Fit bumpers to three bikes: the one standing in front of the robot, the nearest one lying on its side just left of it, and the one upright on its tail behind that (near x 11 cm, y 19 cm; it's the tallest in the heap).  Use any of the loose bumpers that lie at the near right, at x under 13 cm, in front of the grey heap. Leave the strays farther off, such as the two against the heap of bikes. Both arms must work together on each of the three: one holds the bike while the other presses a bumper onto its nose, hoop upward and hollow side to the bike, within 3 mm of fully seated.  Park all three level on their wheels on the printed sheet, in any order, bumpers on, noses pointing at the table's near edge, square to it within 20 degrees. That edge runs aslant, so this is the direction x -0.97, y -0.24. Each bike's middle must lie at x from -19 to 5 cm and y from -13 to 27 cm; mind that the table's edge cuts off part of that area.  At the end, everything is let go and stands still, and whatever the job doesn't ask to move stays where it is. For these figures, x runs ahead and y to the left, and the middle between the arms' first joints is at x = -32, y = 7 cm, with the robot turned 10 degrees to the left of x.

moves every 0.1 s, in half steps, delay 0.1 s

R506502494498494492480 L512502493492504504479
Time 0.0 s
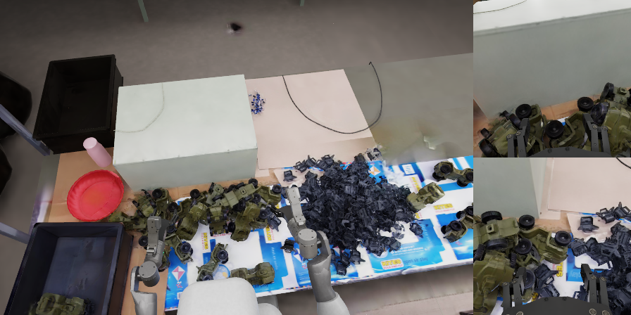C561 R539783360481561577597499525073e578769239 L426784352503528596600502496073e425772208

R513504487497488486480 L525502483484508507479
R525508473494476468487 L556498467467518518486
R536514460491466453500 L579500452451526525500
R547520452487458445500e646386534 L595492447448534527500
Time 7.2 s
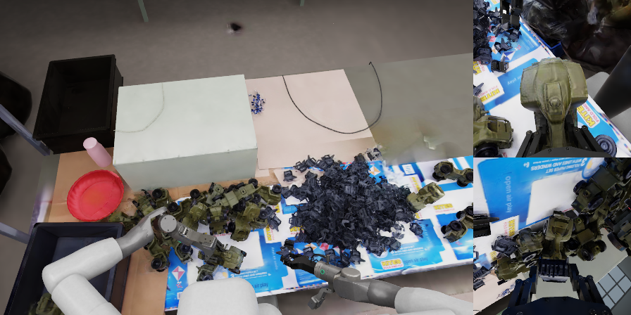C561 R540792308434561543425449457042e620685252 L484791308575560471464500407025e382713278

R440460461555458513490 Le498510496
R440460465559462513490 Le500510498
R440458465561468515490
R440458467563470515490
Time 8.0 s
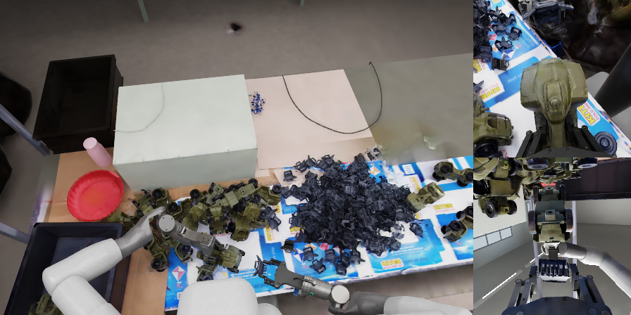C561 R515778297407515535465499406042e622705251 L483791309575560471464500407025e382715277

R465512514
R477506511
R490502505
R496498502
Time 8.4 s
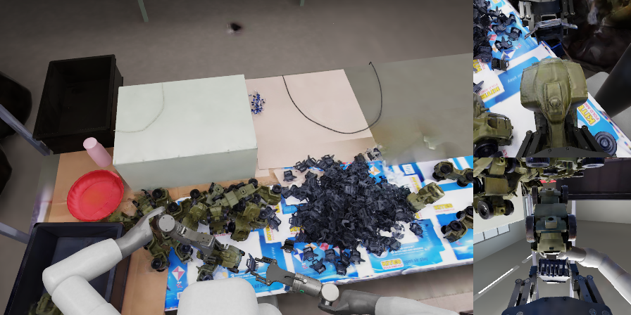C561 R509780299407513535465501406042e621714250 L483791309575560471464500407025e382715277

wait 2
R498498500500500502490
R496500502500502506490 L498500498498498500490
R492502504499502512490 L498500496496494502490
R490506505499502516490 L496502494494490502490
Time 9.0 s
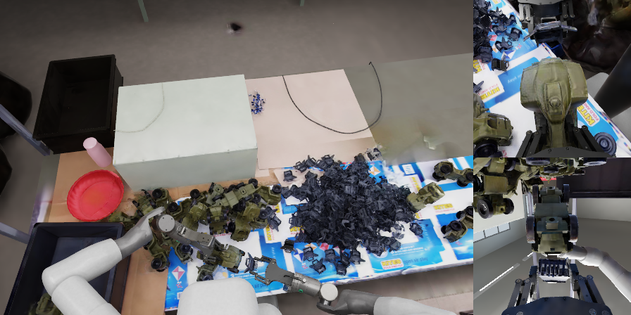C561 R508780299407510535465501406042e621717250 L483791308575559471465499406025e381715277

R490508505499504520490 L496502492496488502490
R488510507501506522490 L497502490496488502490
R488510505499504522490 L499502490496492502490
R488510503499504520490 L498502494496496502490
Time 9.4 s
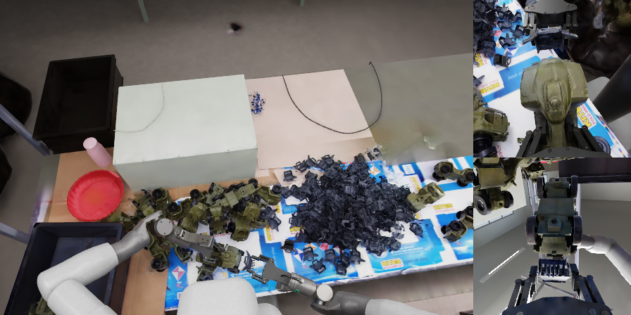C561 R506781301407497537463496407042e618727249 L482791307577559475472495404025e379714274

R494506504499504514490
R496504502500502508490
hold
hold
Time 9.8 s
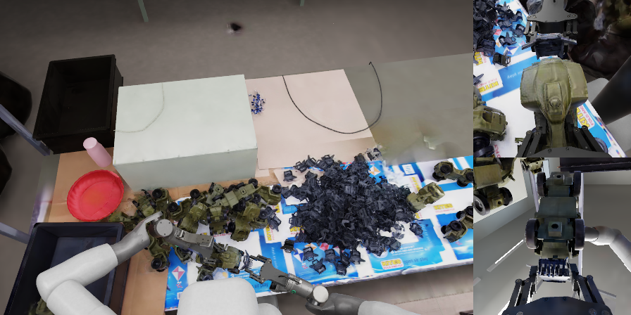C561 R505783302409489539462493408042e616733248 L482791307577559475473494404025e379714274

hold
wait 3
R492502502
R486506501498500502490
R484510503
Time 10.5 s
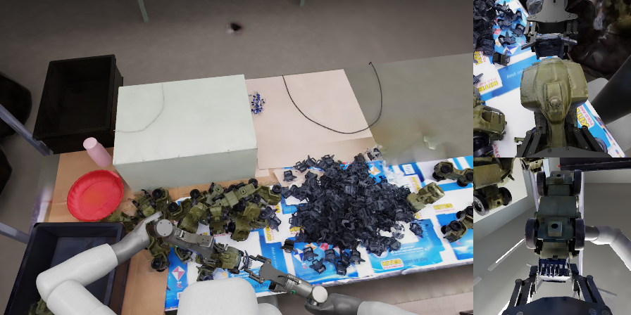C561 R504783302409488539462492408042e615734248 L482791306576559475473494404025e379714274

R484510505
R484508505500494496490
R484508505502488494490
R486506505502490496490e494510504
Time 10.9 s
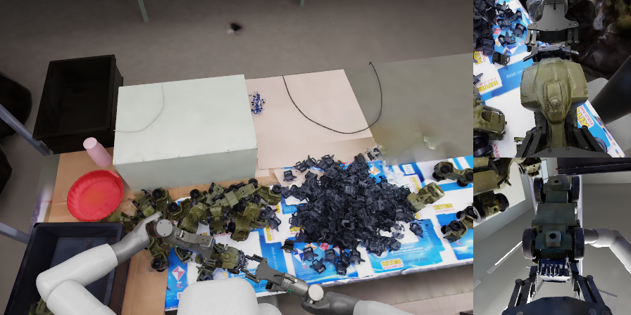C561 R501784302408490537464492407042e614737249 L482791306576560475474494404025e379714274

R484506505500492496490
R486506503 L504498498
R488504503 L506496498
R490504499 L506494496
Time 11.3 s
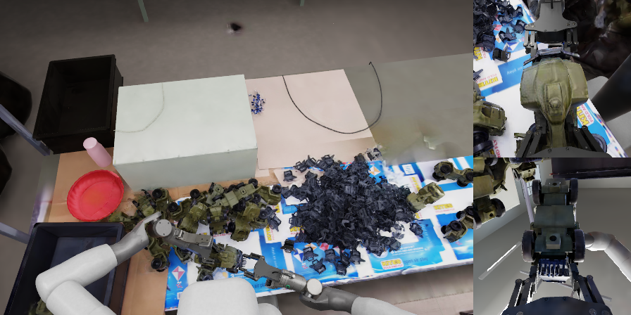C561 R499786303406491533468493406042e613739250 L481792307576561476475493403025e379714273

R492502498 L508494494
R500500496 L508492494
R504498496 L508492494
R508496494 L508492496
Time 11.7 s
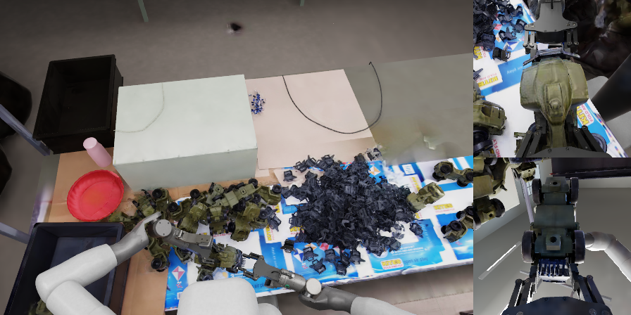C561 R498785303406491533468493406042e613739250 L481792307576561476475493404025e379714273

R512496497 L508494498
R508498496 L506496498
R504502498
hold
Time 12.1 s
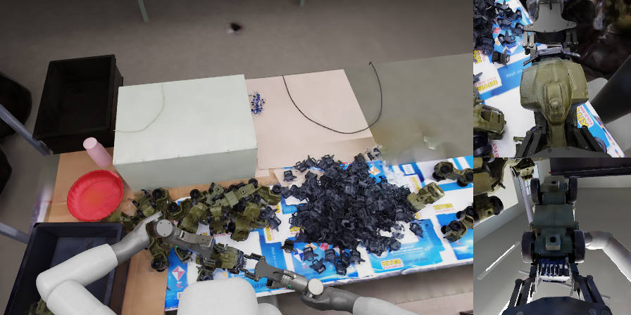C561 R499784303406491532469493405042e614737250 L482791306576560475474493404025e379714274

hold
R500504500
R498504500
R500504500500500500514
R500504500500500500512
R500502500500500498510
R500498500500498496500
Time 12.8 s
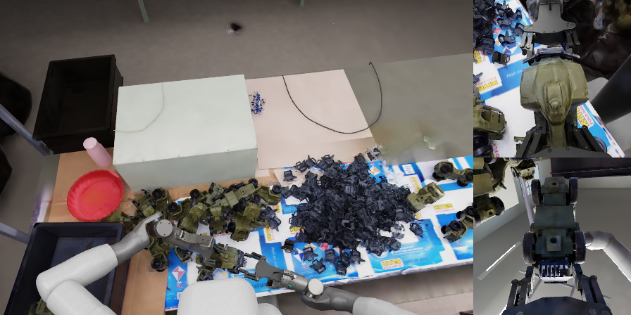C561 R500785303406491532468493405052e614737250 L482791306576560475474494404025e379714274

R500498498497496484500
R500498500493492476500
R502492502493490474500
R502488504495490474500
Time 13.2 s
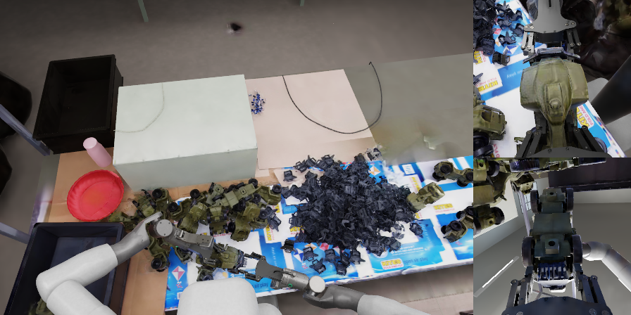C561 R500786302404505529471493405052e616732251 L482791306576560475474494404025e379714274

R500488502497492480500
R498490502499494486500
R498494502500498492500
R500494502
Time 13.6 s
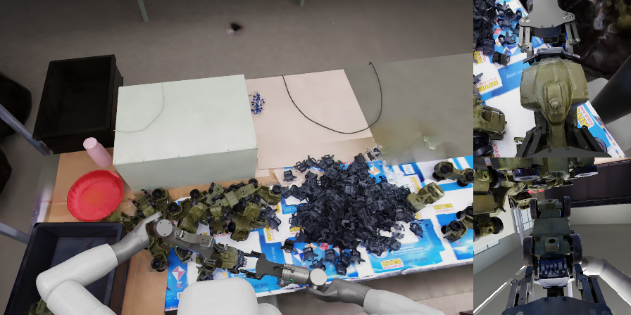C561 R500785302405518524475494403052e619725252 L482791306576560475474494404025e379714274

hold
hold
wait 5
R502498500
R502496500500498502500
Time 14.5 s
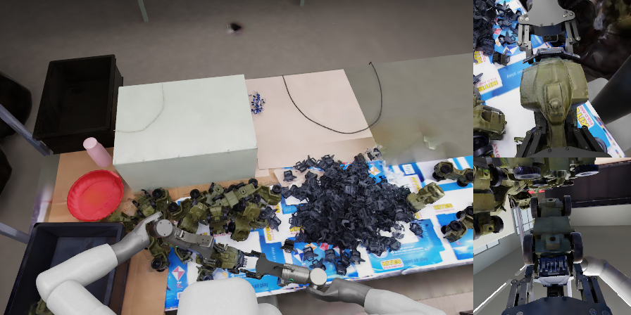C561 R500784303405518524475495403052e619724252 L482791306576560475474494404025e379714274

R504496500500498502460
R504496502502500502460
R502496502502500500460
R502498500500500500460
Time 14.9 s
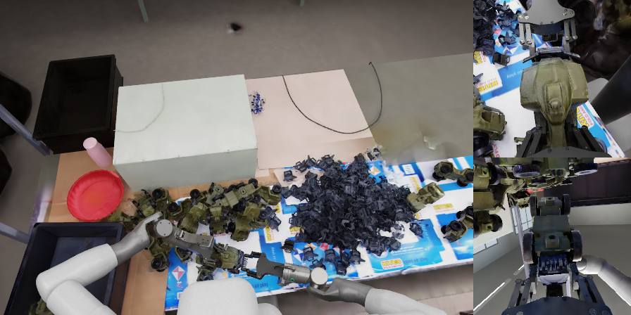C561 R501784302404518523476495403042e619723252 L482791306577559475474494404025e379714274

R502498500500500500460
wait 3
R496500502
R494500504
R488502505
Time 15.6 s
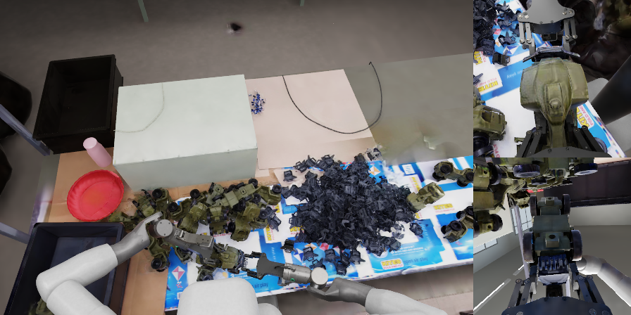C561 R501784302404518523476495403042e619723253 L482791306576560475474494404025e379714274

R484504505
R484504505
R488502503 L504498498
R494500502 L502498498
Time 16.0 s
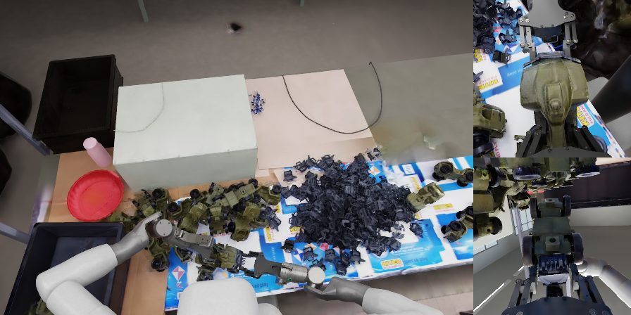C561 R498785303404518523476495403042e618726253 L482792307576560476474494404025e379714274

R494498500 L504496496
R500494500 L504496496
R506492498 L504496496
R510490497 L504496496
R512490497
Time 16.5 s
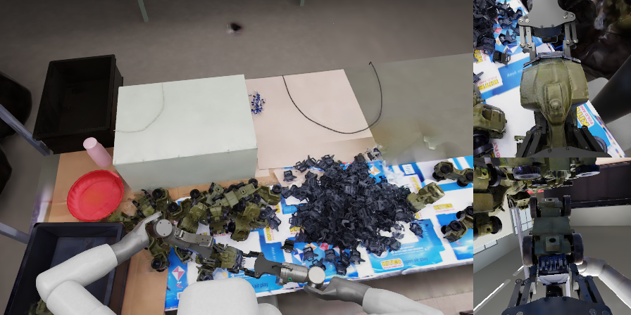C561 R499784303404518523476495403042e618725253 L482791307577560475474494404025e379714274

R508494500
R504498502 L496504502
R502498504 L496504502
R502498504 L496504502
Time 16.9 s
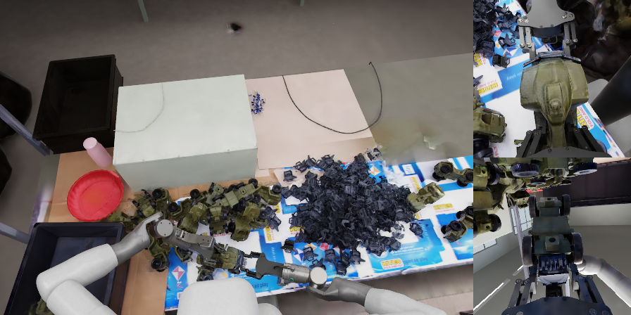C561 R500783302404518523476495403042e619724253 L483790306577559475473494404025e379714274

R502498504 L496504502
L496504502
L496504502
L498502502
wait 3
L502498496
